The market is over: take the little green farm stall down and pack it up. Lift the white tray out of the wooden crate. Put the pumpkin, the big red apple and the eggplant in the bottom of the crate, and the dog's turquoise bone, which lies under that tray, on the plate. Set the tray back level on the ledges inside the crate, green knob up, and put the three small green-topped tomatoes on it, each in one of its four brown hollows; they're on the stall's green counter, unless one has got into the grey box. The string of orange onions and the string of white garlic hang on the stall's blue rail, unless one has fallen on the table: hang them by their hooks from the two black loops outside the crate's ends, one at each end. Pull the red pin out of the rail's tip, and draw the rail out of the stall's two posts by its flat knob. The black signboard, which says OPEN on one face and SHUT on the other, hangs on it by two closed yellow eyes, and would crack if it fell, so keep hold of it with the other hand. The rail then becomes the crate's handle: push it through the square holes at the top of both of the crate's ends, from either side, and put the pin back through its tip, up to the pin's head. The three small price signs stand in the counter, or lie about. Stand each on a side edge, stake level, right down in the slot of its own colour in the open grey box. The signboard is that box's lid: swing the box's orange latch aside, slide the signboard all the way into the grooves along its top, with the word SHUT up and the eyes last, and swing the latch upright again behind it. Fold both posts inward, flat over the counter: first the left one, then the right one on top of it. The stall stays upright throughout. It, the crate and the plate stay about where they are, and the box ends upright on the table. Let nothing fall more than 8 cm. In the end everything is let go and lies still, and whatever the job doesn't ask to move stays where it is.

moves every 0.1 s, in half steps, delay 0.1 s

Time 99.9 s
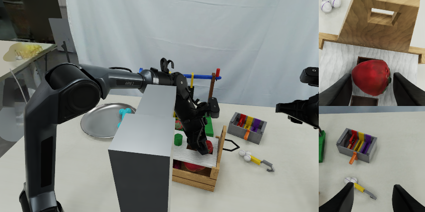C534 R590577353518565574597500477041 L534610360545588487486493401046

L496442513507500493500
L500452512507500493500
L499454510509498493500
L500456512509498491500
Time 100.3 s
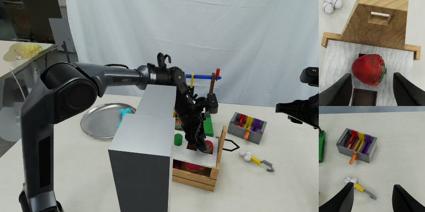C534 R590577353518565574597500477041 L533608361545588487486493401046

L502456512509498491500
L501464508507500493500
L501476504
L500490502
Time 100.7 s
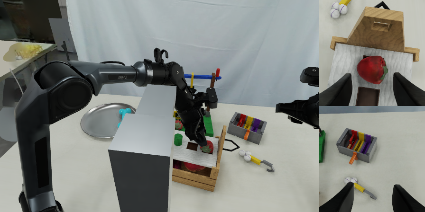C534 R590577353518565574597500477041 L533604362548587490486496401046

hold
hold
hold
hold
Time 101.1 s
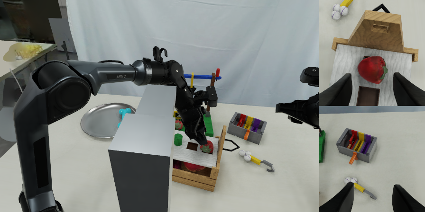C534 R590577353518565574597500477041 L533603362548587490486496401046

hold
L488504528498484502516
L476510556497468505516
L458520601492442503508
L448526635492424501500
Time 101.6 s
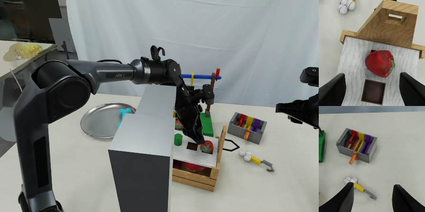C534 R590577353518565574597500477041 L530603367548588493495495400061

L441540654495414497500
L436552660497414496500
L442558646504428497500
L445566627506442501500
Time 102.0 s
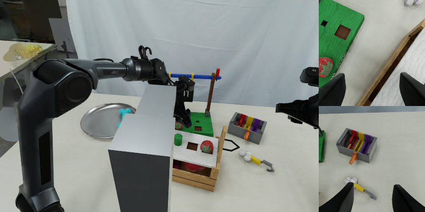C534 R590577353518565574597500477041 L520608391547587514540493408061

L457560599510462503500
L470552577511474505500
L493544547508486503500
L510542529504494501500
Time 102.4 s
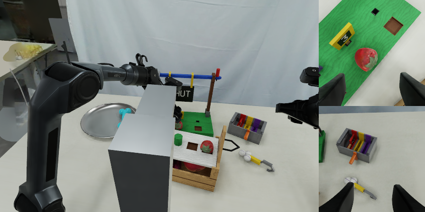C534 R590577353518565574597500477041 L512618407539588528559499419061

L515528518
L514514510
L511506507
L511502505
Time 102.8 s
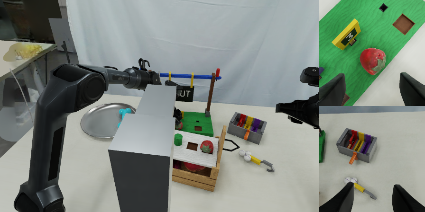C534 R590577353518565574597500477041 L512621408539588528560499420061

L511502505
L511502505
L508502503
L504504501
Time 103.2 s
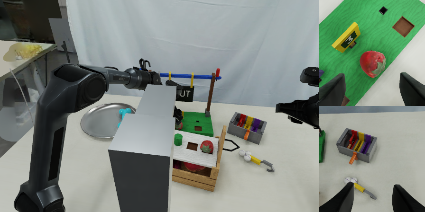C534 R590577353518565574597500477041 L513621409539587529560500420061

hold
hold
hold
hold
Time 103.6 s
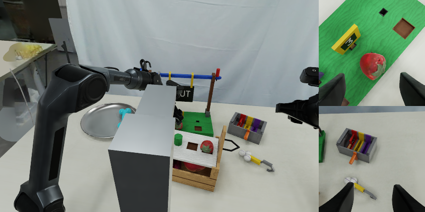C534 R590577353518565574597500477041 L514621409539587529560500420061

L506520503
L515536508
L522550513500498498500
L527554516
L527544516
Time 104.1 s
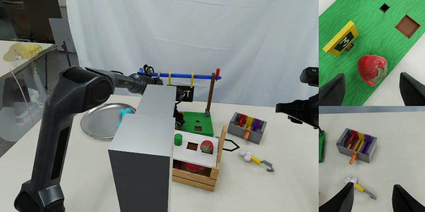C534 R590577353518565574597500477041 L516628410539588529560500420061

L523534517
L516516512
L509502507
L505496503
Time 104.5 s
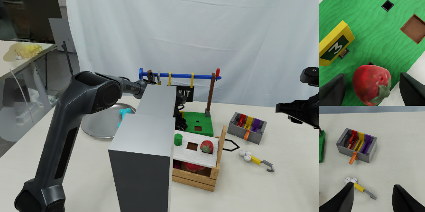C534 R590577353518565574597500477041 L518634412539587529561499421061

L504494501
L504494501500502498465
L502494502500502498465
L502496500500502500478
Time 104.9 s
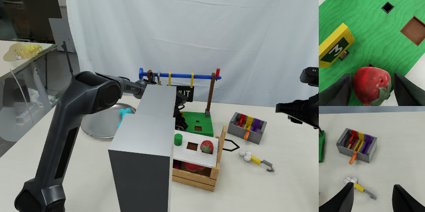C534 R590577353518565574597500477041 L519634412540587529561499421043

L498500498500500500488
L498500498500500500489
L498500498498500500489
L498500500500500500489
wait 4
L496478501
L496454501
L505438475496508501490
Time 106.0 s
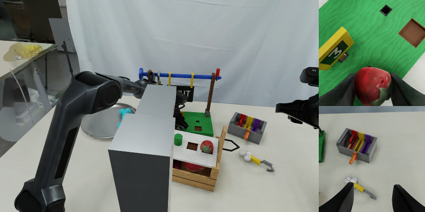C534 R590577353518565574597500477041 L519632412540587528560499420037

L514428454494516503490
L521416416497534505490
L528406385497550506490
L530404356501568506490
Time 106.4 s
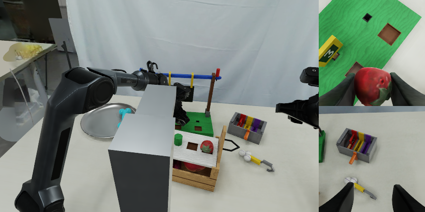C534 R590577353518565574597500477041 L521621405542588523552497414037

L528410339503576506490
L520434338505576503490
L513452345504574501490
L506474370500560498490
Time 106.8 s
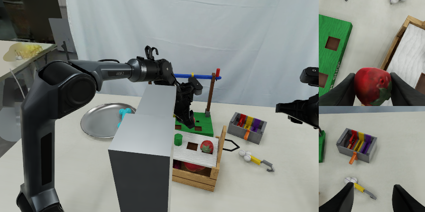C534 R590577353518565574597500477041 L526604378548588505508501400037

L503486393496548499490
L500510429496530499490
L500530458496516499490
L499544478496508501490
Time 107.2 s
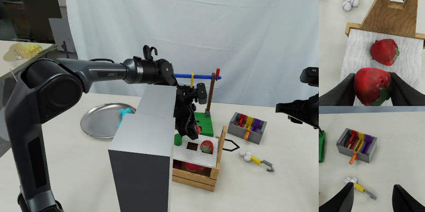C534 R590577353518565574597500477041 L527604366549587494488500401037

L501548492
L504544497
L504542497
L504528497
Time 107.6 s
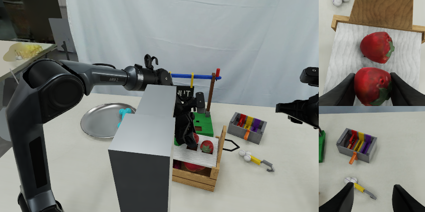C534 R590577353518565574597500477041 L526610364549587492486499401037

L504518497
L502510498500500500514
L501510496500500500512
L501510496498500500507
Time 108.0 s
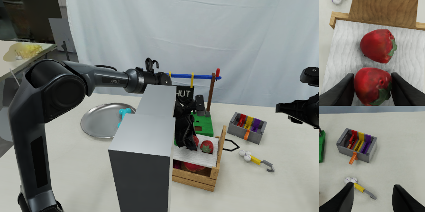C534 R590577353518565574597500477041 L527611364549587493486499401044

L501508496
L502506498
L502506498
L500504498
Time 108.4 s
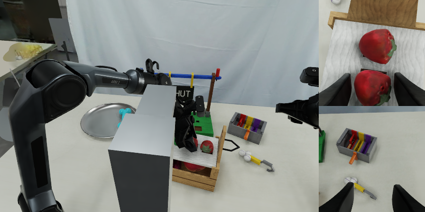C534 R590577353518565574597500477041 L527612364549587492486499401048

hold
hold
hold
hold
R503512504496510515489 L488480504
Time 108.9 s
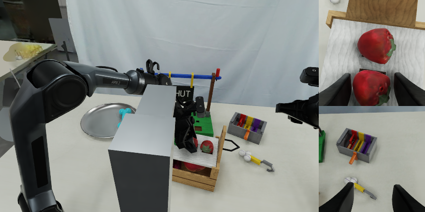C534 R590577353518565574597500477041 L527613364549587492486499401048

R505524505492520527489 L479462507
R507542509487538550494 L465442507500498502500
R506554511483550567500 L455426508
R506562511481562577500 L436426517505488505500
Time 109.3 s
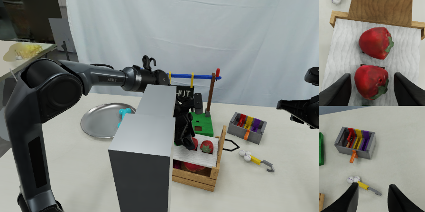C534 R592581354516571569592514464031 L524608364549587492486499401048

R506568511477566580500 L417432526505480507500
R504564512477570578500 L388428536507460509500
R504566512477572578500 L364426541509444509500
R501566510474576576500 L346426542511428505500
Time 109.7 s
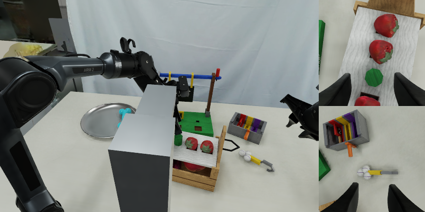C534 R593592355507584554559541430031 L511596369548588502500503400048

R501564510474576574500 L340430541512418500500
R501564510474578570500 L342442538511410492500
R499564510471578569500 L346452538510404488500
R499566510471580567500 L352460537514402482500
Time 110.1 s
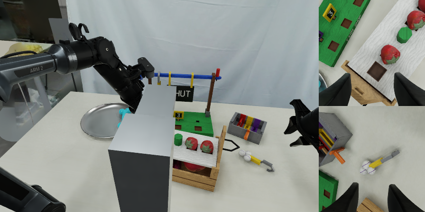C534 R595604357492591540499540409031 L483585375540586531550508414048

R497566510469582565500 L355464534515402480500
R497564510470578559500 L361468532519406477500
R495562511471572553500 L367470529523410475500
R493554509476560542500 L386472522523424477500
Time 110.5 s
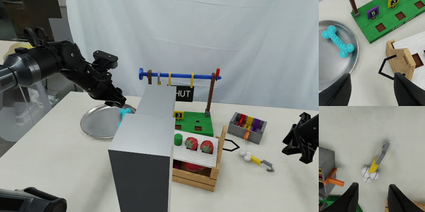C534 R595615359480592532449518416031 L461580379526578556588505452048

R491548509481550535500 L402474518524436481500
R488544512487530522500 L425476515520452485500
R484542514494516513500 L443480512517464490500
R486528512499506506500 L465484507511480494500
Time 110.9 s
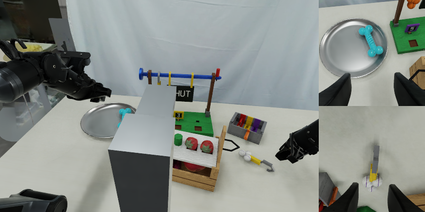C534 R595622360474592529431503428031 L448578381515570570598499480048

R487518506 L478486505508488499500
R488510502 L486488504506494501500
R490508499 L490490503506496501500
R490508497 L492490501506498501500
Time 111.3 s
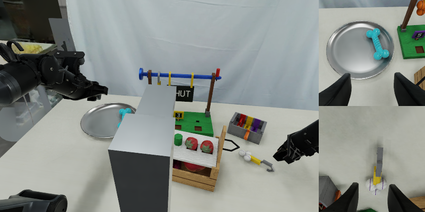C534 R594624361474592530430504429031 L446578382512569571599498484048

R488508498 L492490501
R490506497 L492492501
R494502499 L494494501
L496498501
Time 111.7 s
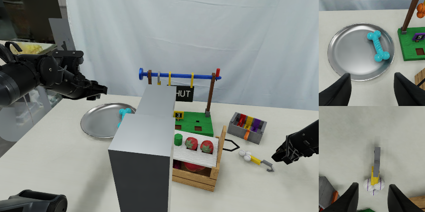C534 R593625361473592530430502429031 L446577382512568573599499485048

L500498500
hold
hold
hold
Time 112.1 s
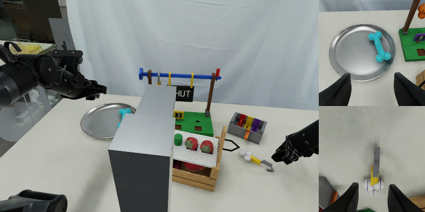C534 R593625361473592530430502429031 L445577382511567573599499485048

hold
R494518503
R488536504
R483550508
R484554514501500496500
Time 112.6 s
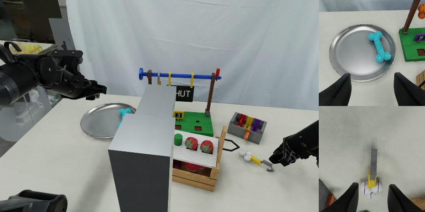C534 R591628361472592529430501428031 L445577382511567573599499485048

R488546516
R492538513
R497522508
R501510504
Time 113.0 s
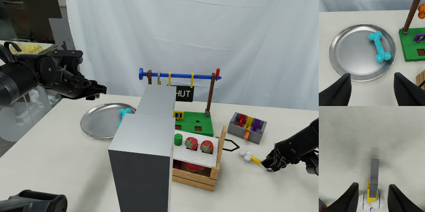C534 R589635363473592529430503428031 L445577382511567573599499485048

hold
hold
R502500500500500500469
R502500500500500500469
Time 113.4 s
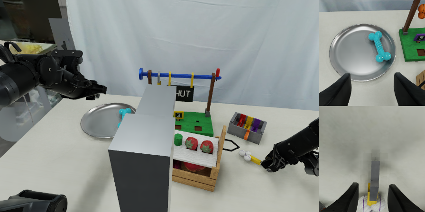C534 R589636364473592529430503428024 L445577382511567573599499485048

R500500500500502500484
R500500500500500500493
R500500500500500500493
R500500500500500500493
R500484500
R502468500
R502470500
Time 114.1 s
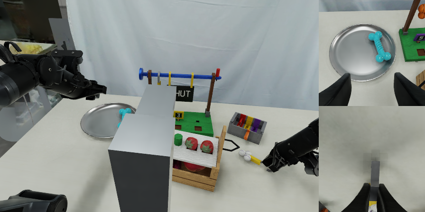C534 R589636364473592530430503428008 L445577382511567573599499485048

R500476500
R500486500
R500488502
R500488502
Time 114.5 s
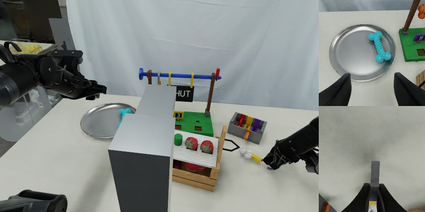C534 R589634364473592530430503429008 L445577382511567573599499485048

R500488502
R500492500
R500494500
hold
